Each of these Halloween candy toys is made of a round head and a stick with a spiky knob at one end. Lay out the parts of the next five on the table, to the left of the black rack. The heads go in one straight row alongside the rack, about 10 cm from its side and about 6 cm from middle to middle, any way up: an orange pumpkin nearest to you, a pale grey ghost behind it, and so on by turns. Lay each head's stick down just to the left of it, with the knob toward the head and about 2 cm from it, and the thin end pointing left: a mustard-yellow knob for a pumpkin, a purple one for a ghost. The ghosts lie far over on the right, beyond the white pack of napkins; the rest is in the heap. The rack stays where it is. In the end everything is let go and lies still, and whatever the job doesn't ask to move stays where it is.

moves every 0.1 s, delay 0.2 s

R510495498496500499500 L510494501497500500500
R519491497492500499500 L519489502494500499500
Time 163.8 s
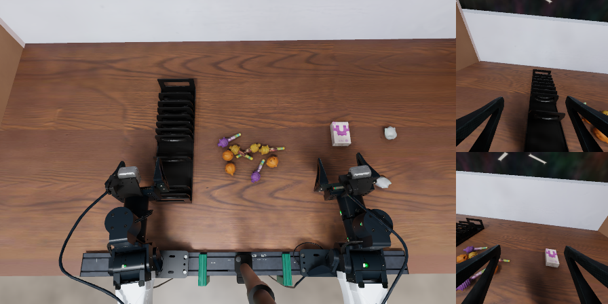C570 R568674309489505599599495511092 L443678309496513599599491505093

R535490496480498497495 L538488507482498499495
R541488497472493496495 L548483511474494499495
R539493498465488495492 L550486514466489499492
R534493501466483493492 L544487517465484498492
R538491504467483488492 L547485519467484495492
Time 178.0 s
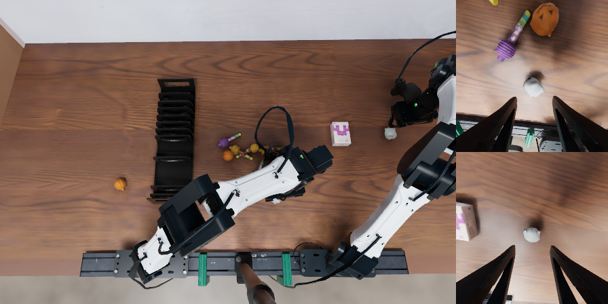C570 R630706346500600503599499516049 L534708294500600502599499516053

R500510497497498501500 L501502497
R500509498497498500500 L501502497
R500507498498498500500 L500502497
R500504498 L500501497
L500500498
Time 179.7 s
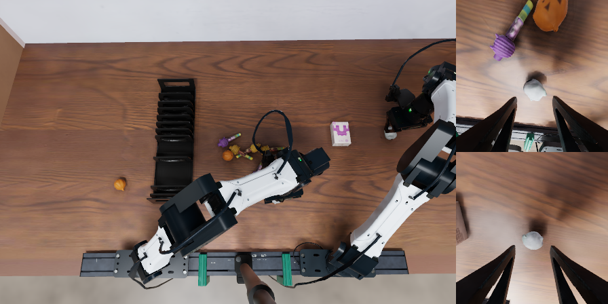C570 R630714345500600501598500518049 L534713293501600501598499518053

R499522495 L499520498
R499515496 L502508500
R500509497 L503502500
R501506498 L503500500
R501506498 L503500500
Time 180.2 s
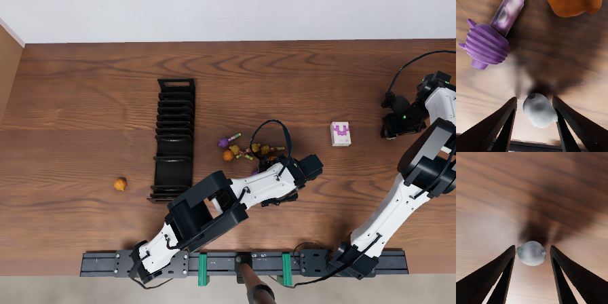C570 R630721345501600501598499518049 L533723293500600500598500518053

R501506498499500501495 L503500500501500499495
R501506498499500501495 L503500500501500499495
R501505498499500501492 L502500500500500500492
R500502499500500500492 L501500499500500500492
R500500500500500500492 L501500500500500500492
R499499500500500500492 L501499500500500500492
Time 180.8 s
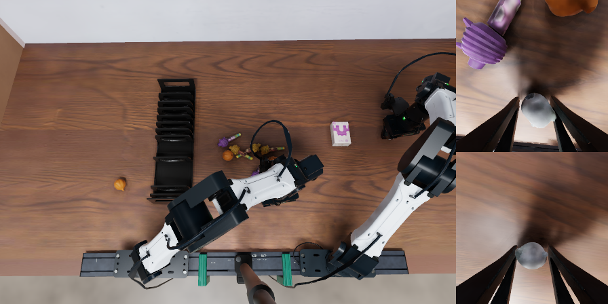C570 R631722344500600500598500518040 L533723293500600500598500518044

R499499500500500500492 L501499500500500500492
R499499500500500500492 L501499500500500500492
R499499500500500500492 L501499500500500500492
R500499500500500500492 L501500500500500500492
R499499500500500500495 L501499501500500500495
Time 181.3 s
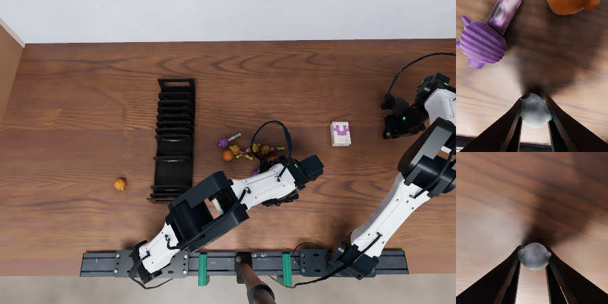C570 R631723344500600500598500518029 L533723293500600500598500518031

R499499500500500500506 L501499501500500500495
R501487504502500499500 L506488503501500497506
R503474507503500498500 L511476506502500495500
R500465509504499498500 L507467509503499496500
R497457513506498497500 L503460512503498495500
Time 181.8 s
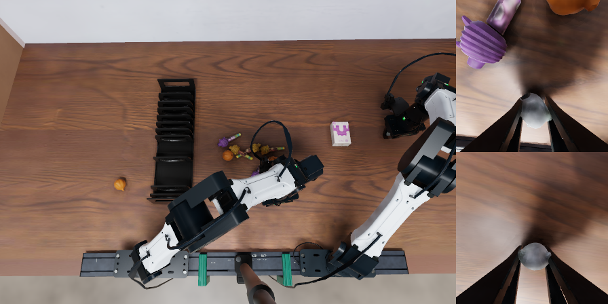C570 R631723344499600500598501518029 L533723293500600500598500518031

R485457503505499497500 L488460508502498497500
R474456493503499498500 L477459505501499498500
R479467494504500498500 L484470506502500497500
R491483501504502498500 L492487504502502497500
R499493502503503498500 L496497501501503499500
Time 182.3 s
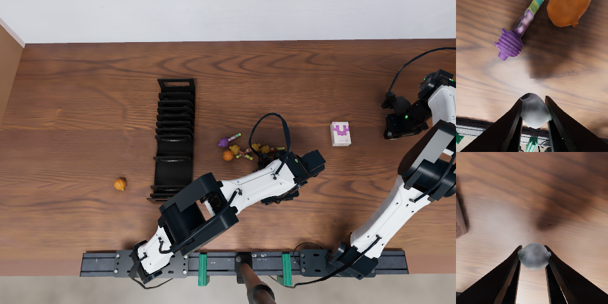C570 R626714340498600497598502519029 L531713293499600499598501520031

R501493504503502498500 L495498501
R500492503503502499500 L497496501
R500491504503501499500 L497496501
R500491504503501499500 L497496501
R501491504503501498500 L496496502
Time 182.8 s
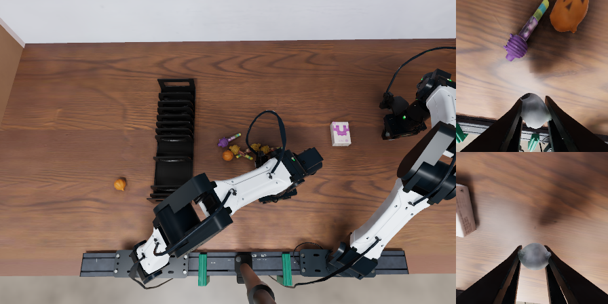C570 R625714340498600498598502519029 L530712293499600499598501519031

R501491504503501498500 L497497501
R500491503 L498495502
R500491502 L500494503
R500494502 L500494503
R499498501 L500496503
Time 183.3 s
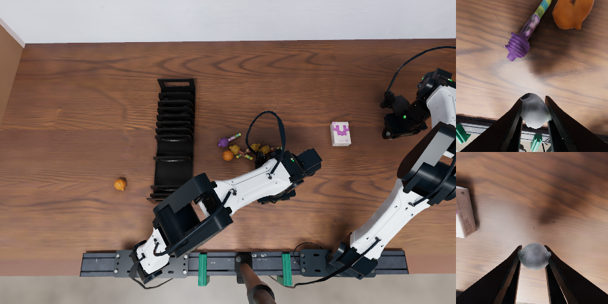C570 R625713340499600499598501518029 L529713292499600499599501517031

L499499502
L499500502
L499500501
hold
hold
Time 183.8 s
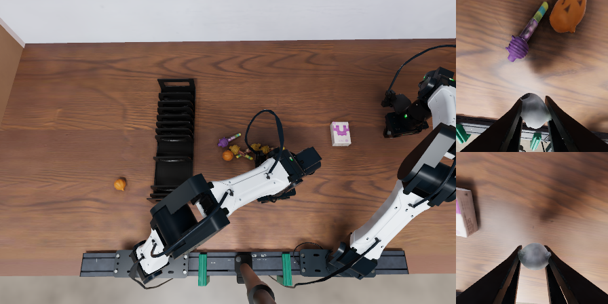C570 R625711340500600500598500517029 L529711293500600500599500517031

hold
R490491500501499500500 L487489503500498500500
R481481499502498499500 L473478506
R464477489502497499500 L451469511
R452478479502497499500 L436468513
R442485470 L424474513
R439491466500498501500 L421480512499503502500
R437497465500498501500 L419487511498505502500
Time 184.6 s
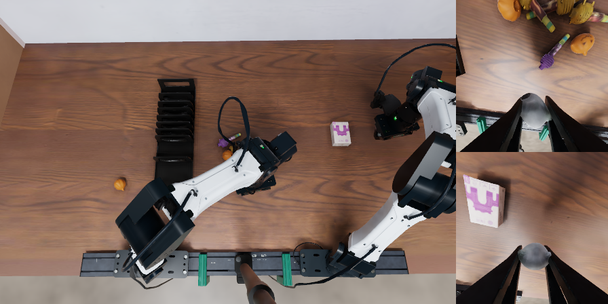C570 R612705335501600502598499522029 L512701298502600501597498523031

R438499465500499501500 L419490512499506502500
R437501465499499501500 L419493512498507502500
R437503465499500501500 L419495511498509502500
R437505466499500501500 L420503515498510502500
R437507465499501501500 L420509518498510502500
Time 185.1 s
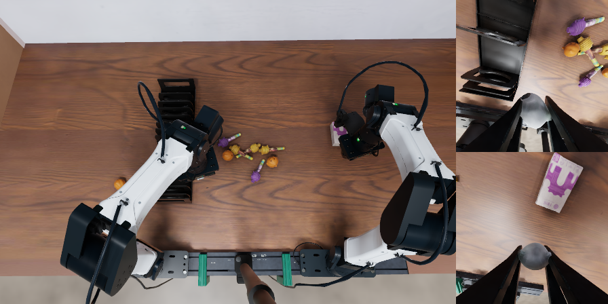C570 R584703320501600503595499530029 L476694305502600502596498528031

R438509466499502502500 L418508523500511502500
R438511465499502502500 L417506528501511502500
R439518464497503501500 L418515527500511503500
R440524463495504500500 L419520528501512503500
R446531465495506499500 L430542517498511501500
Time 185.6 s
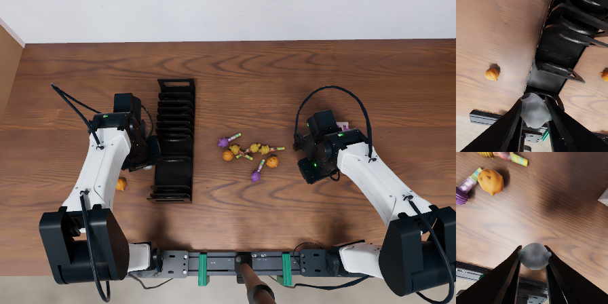C570 R556705305500600504592499539029 L440696313501600503596498529031

R451536468495507499500 L439561508495510500500
R471539476494508498500 L464562502494509499500
R487537484494508497500 L483558496493508498500
R500528492495508497500 L501541496494507498500
R505521496495506498500 L506530498495506499500
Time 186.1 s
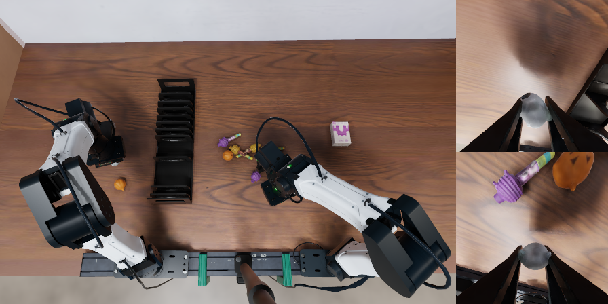C570 R534716294498600504592500540029 L413713320500600505597499523031

R505514497496504498500 L506519497496504499500
R505511497496502498500 L505514497496503499500
R504510496496502498500 L505512497496502499500
R504509497496502498500 L505512497496502499500
R504509497496502498500 L505512497496502499500
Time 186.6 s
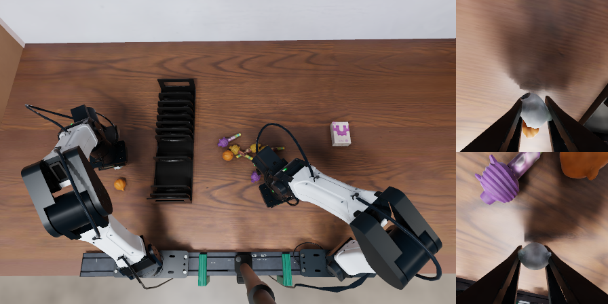C570 R534720293499600503593500536029 L413720320500600503598499520031

R504509497496501498500 L505512497496502499500
R503507498497501499500 L504509498497501499500
R501503499 L503505499
L501502500
hold
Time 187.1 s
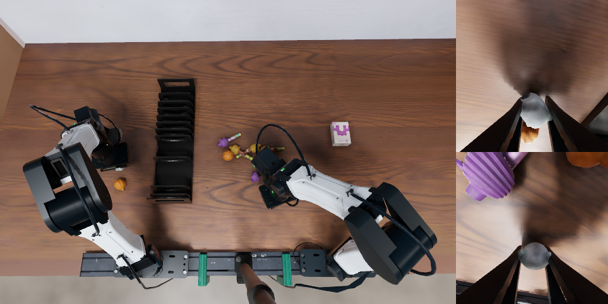C570 R535722293500600501594499535029 L414722319501600500598499519031

hold
hold
hold
hold
R501500500500500499521 L501500500500500500520
R501500500500500499521 L500500500500500500520
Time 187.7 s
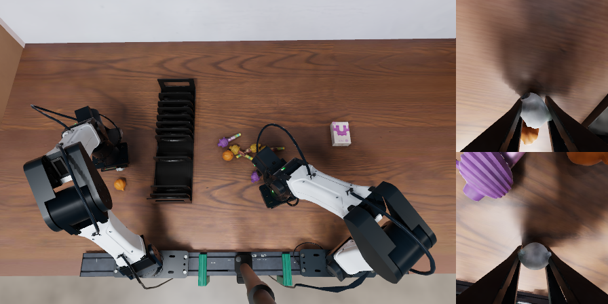C570 R535722292500600500594500535029 L414722319501600500598499518031

R500500500500500500512 L500500500500500500511
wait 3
R497491505502500501500 L498490505502500501500
R493482509503500502500 L496480510504500501500
R492480511504500503500 L496471510504500502500
R490479513505500504500 L495463512505500502500
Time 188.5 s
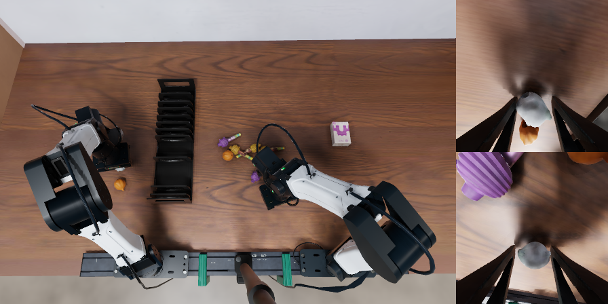C570 R535722292501600499594500535049 L414722319501600500598499518050

R491472511505500504500 L504441511507500503500
R493464509505500504500 L514424508508500503500
R500455512506502504500 L537428500507500502500
R508450513507504505500 L554441493505498502500
R520455514507506504500 L567456487503497500500
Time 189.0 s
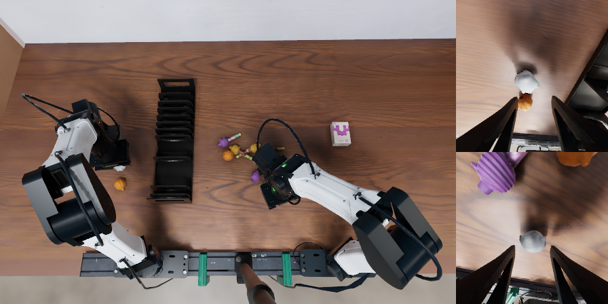C570 R536716292502600497594499534049 L419708316502600497599498516050

R528460515507506504500 L571465485503495500500
R538473509504506502500 L574467488505493499500
R543481503502505500500 L577466492507491498500
R543480508504505501500 L578475491505490498500
R542476514506505501500 L579481490503489498500
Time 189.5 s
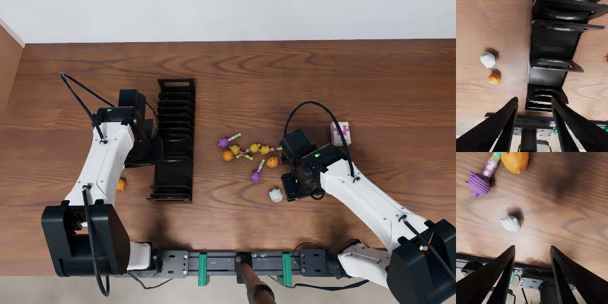C570 R549703293500600498598500519049 L448693311500600499600500509050

R543479514506505501500 L580483489503489497500
R544480515506505500500 L581484488502488497500
R545484514505505499500 L581488487501488497500
R546487512503504499500 L582491487501488497500
R545488511503503499500 L581494486501489496500
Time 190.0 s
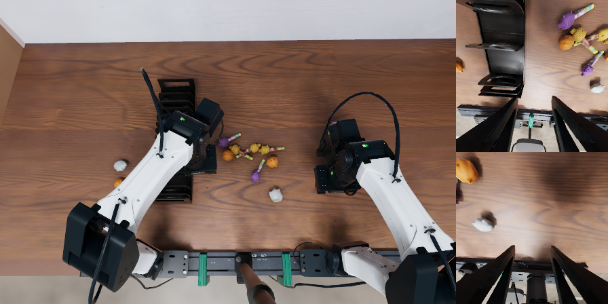C570 R568698296499600499600501501049 L482689305499600500600501508050

R543489511502502499500 L581495486501489496500
R539490514504500498500 L581499486500490497500
R537490518506499497500 L582503486500491497500
R533491515505498497500 L574513489501491495500
R530491514504498497500 L567520493502492494500
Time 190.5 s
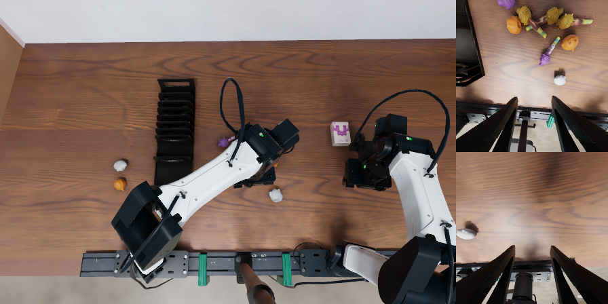C570 R586697298499600499599501488049 L517691298500600501599500511050

R524492511503497497500 L538530496500492496500
R521492510503497497500 L513537497498493500500
R514497504502497498500 L498529496498495501500
R508502499500497499500 L494523496497496502500
R504502499499497499500 L497511498498497501500
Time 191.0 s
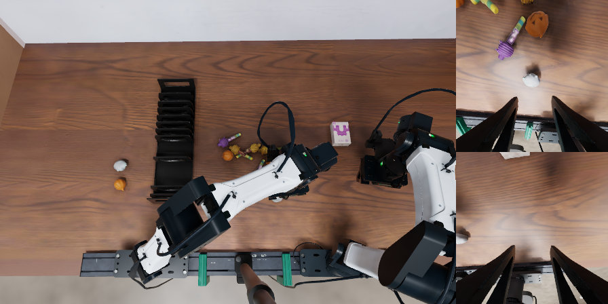C570 R595696300499600500599501486049 L535705294502600502599498515050

R503502499499497499500 L499504499
R502501500
R502500500
R502500500
R502500500
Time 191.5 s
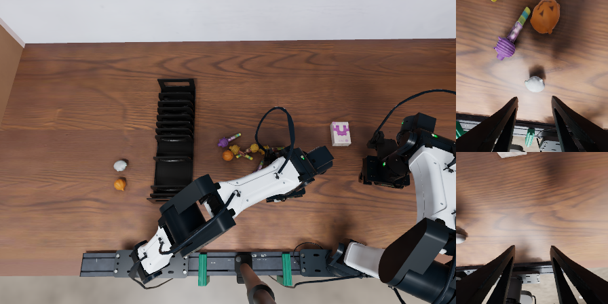C570 R596697300499600500599501486049 L534709294500600501599500516050

R502500500
R502500500
hold
hold
hold
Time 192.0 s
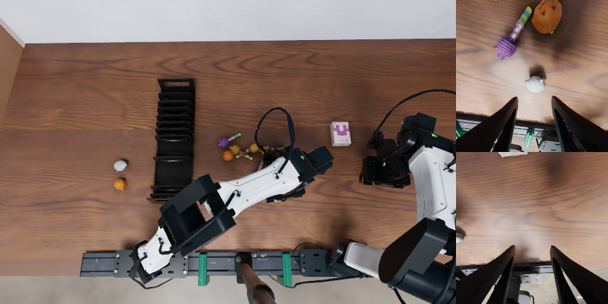C570 R596697300499600500599501488049 L534709293500600501599500517050

hold
hold
L502510500
L503521500
L502533499
L499537498
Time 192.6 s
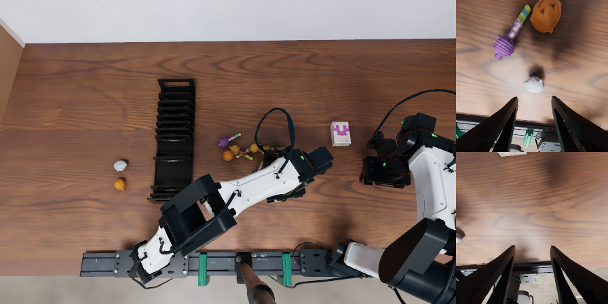C570 R597697299500600500599500489049 L535710294501600501598499518050

L499528497
L499518497
L501506498
L502501498
L502499498
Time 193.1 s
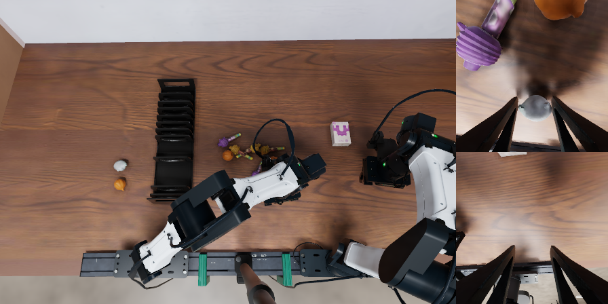C570 R597697299500600500599500489049 L534723294500600500598500518050

L502499499
L502499499500501499495
L502499499500501499495
L502499499500501500492
L501499499500500500492
L501499501500500500492
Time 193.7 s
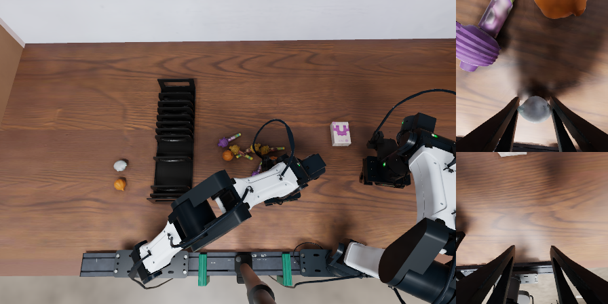C570 R597697299500600500599500489049 L535723294500600500598500518044

L501499501500500500492
L501499500500500500492
L501499500500500500492
L501499501500500500492
L501499501501500500492
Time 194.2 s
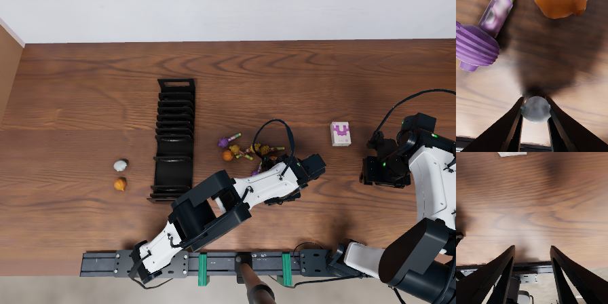C570 R597697299500600500599500489049 L535723294500600500598500518030

L502499501501500499495
L501499501500500499506
L505487502501500498500
L509476504502500496500
L507466509503499495500
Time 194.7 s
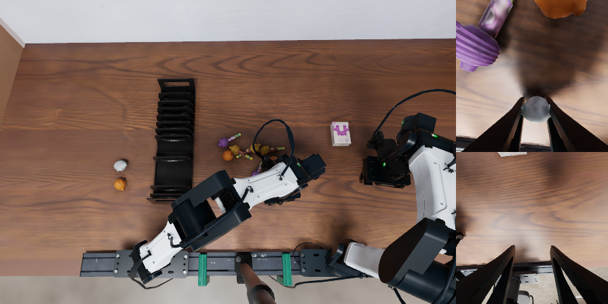C570 R597697299500600500599500489049 L535723294500600500598500518029

L504459512503498495500
L489458510502499497500
L478459511502499498500
L485472509502500497500
L494488505502502497500
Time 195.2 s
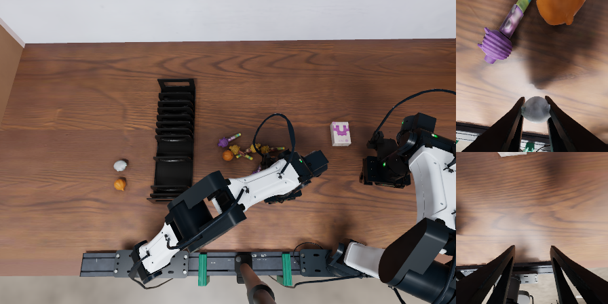C570 R597697299500600500599500489049 L533716294498600499598502519029

L497498500501503499500
L496499499
L497498499
L497498499
L497498500
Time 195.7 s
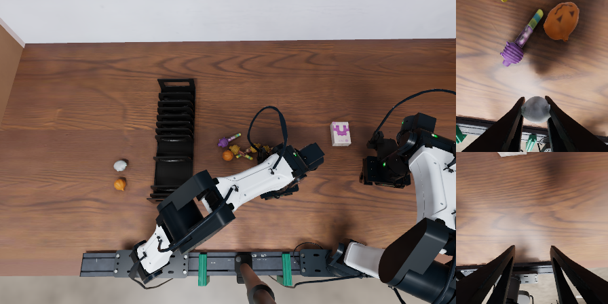C570 R597697299500600500599500489049 L531712295500600499598501520029

L497498500
L498496500
L500495501
L501494501
L501494502
L500496501
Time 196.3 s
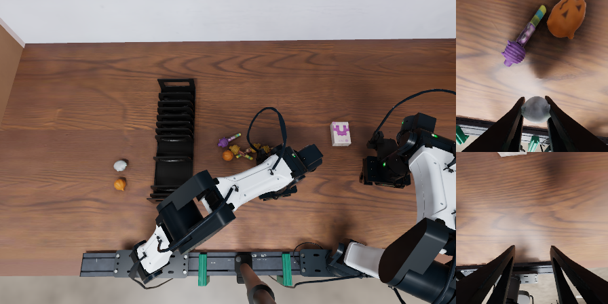C570 R597697299500600500599500489049 L530713295499600499598501518029

hold
hold
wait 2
L487489505
L475479510500498501500
L455470521
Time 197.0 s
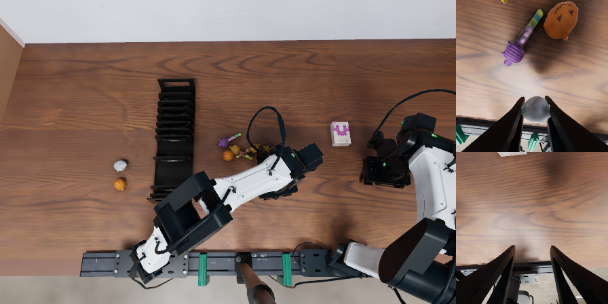C570 R597697299500600500599500489049 L530711295500600500598500518029

L440469527
L429474530
L425480530500503501500
L424485530499505502500
L424488529499506502500
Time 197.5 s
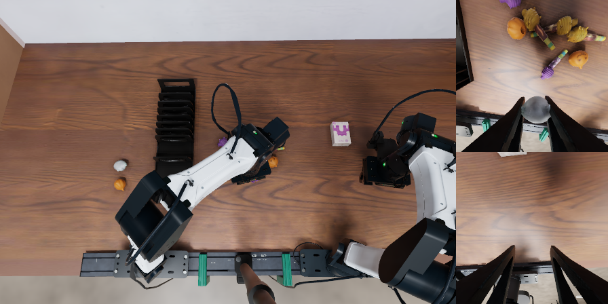C570 R597697299500600500599500489049 L509700305502600501597498524029

L427486535501507501500
L428482539503507500500
L426489538501508501500
L426495539499508501500
L426499540499508501500
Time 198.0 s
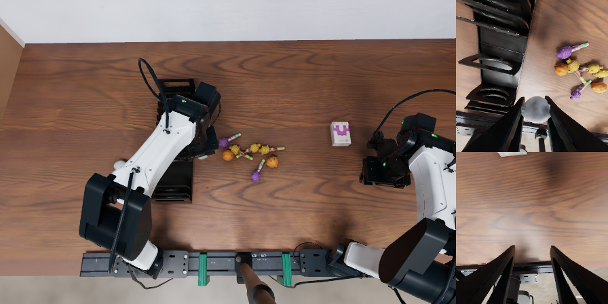C570 R597697299500600500599500489049 L476694320502600502597498526029

L426506539498508502500
L425511537498508501500
L424512538499508501500
L424520541500507502500
L425527543502507502500
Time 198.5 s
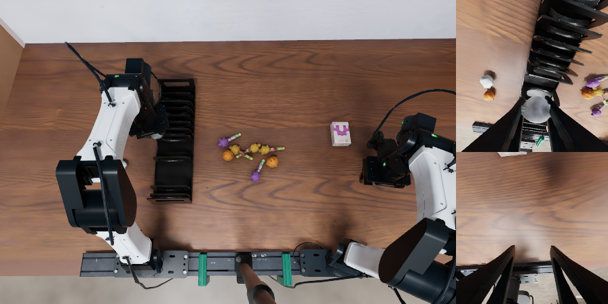C570 R597697299500600500599500489049 L444693335501600503597498525029

L433543538500507502500
L439555534500506502500
L463561516496505500500
L483561500494504499500
L499544498495504499500
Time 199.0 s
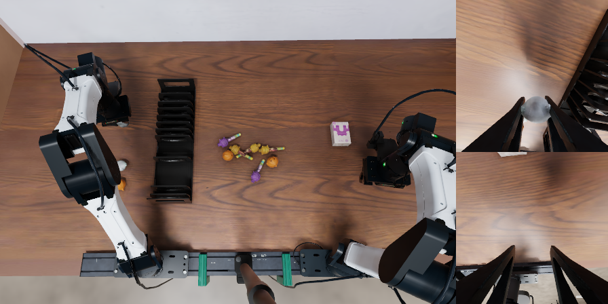C570 R597697299500600500599500489049 L415708349500600505597499523029

L507534496495504499500
L506525497495503499500
L505520497495502499500
L504518496495501499500
L503517497496501499500
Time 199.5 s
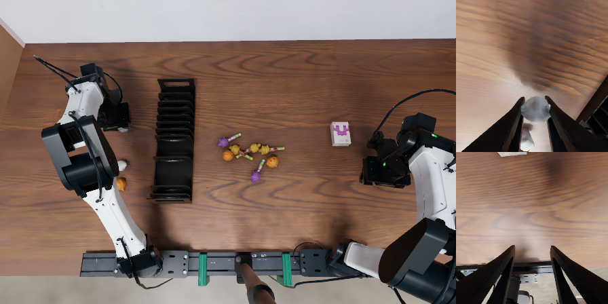C570 R597697299500600500599500489049 L413718350500600504598499519029

L503517497496501499500
L503516497496501499500
L503514498497501500500
L502507500
L502502501
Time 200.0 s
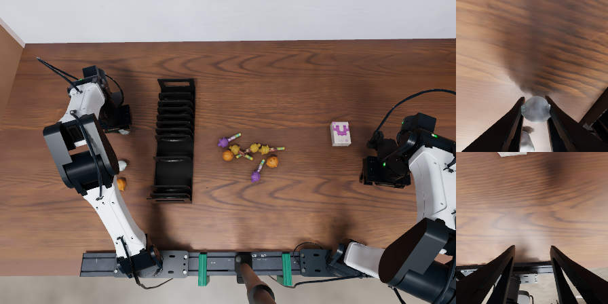C570 R597697299500600500599500489049 L413721349501600501598498519029

hold
hold
hold
hold
L500500499499500500521
L500500499499500499521
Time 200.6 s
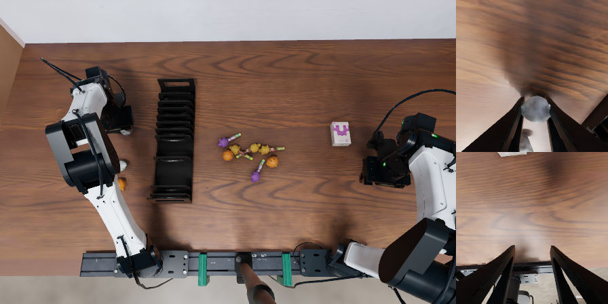C570 R597697299500600500599500489049 L414722349501600501598499518029

L500500500500500499512
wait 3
L499487504502500500500
L497475509504500501500
L497466510505500502500
L496459513506500502500
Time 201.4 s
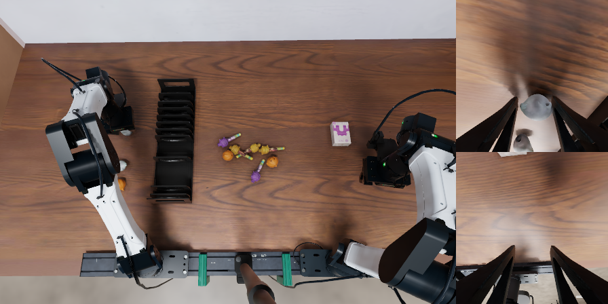C570 R597697299500600500599500489049 L414722348501600499598499518050

L506441507507497502500
L516422505508495502500
L539422498508491502500
L556431493507487502500
L570447486505483501500
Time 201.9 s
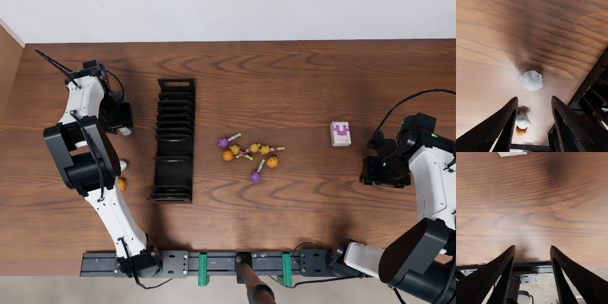C570 R597697299500600500599500489049 L418710345502600495598499519050

L575462480503479500500
L575471479503475499500
L575473479503473499500
L577470483505471498500
L579468488507470497500
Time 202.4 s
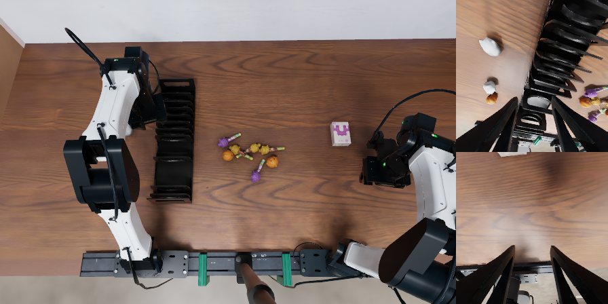C570 R597697299500600500599500489049 L447694340500600498595501532050

L580477487505469497500
L580485487504468498500
L580487487504468497500
L580491486502469497500
L579497485501469497500
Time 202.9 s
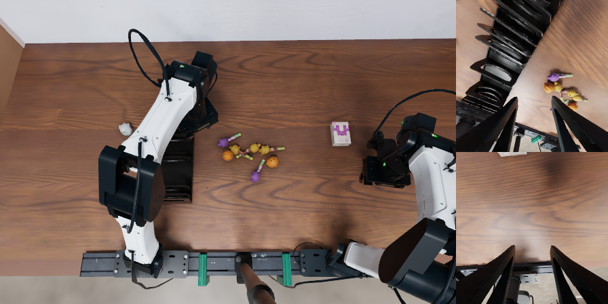C570 R597697299500600500599500489049 L482689333499600500584500554050

L580501484501470497500
L579504484501472497500
L579507484501473497500
L571516489501476495500
L564523494502479494500
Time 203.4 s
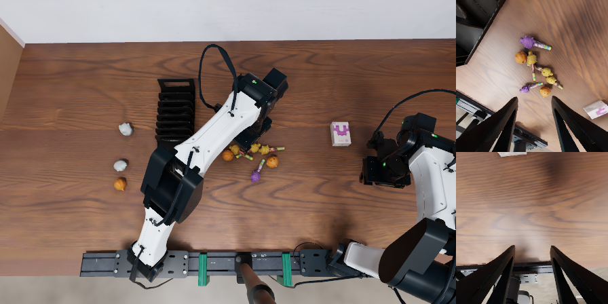C570 R597697299500600500599500489049 L516691326499600501567500574050

L536534496500483497500
L514541497499487499500
L499533498498490501500
L494525496497493502500
L498512499499495500500
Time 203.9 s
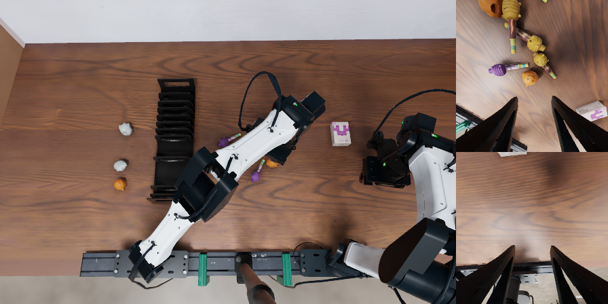C570 R597697299500600500599500489049 L535704322501600502554498584050

L499506499499496500500
L499502499499497500500
L499502500
hold
hold
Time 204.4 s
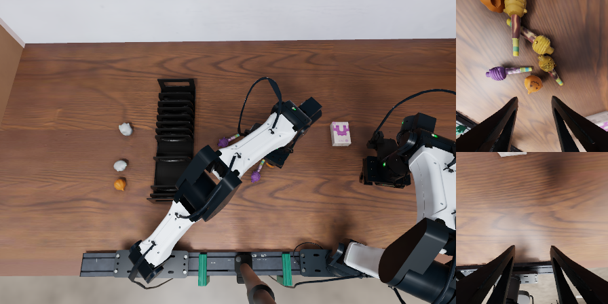C570 R597697299500600500599500489049 L534709321500600501552499585050

hold
hold
hold
hold
hold
hold
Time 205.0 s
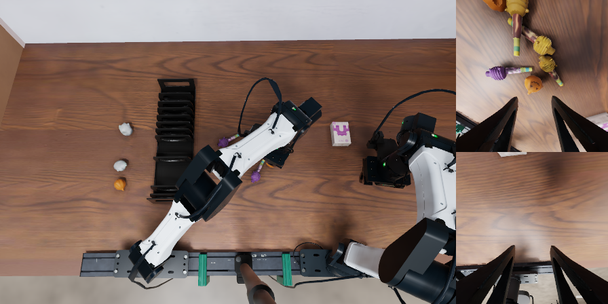C570 R597697299500600500599500489049 L534709321499600501550500586050

L499511499
L499522498
L499532498
L499535498
L499528498
L499519497
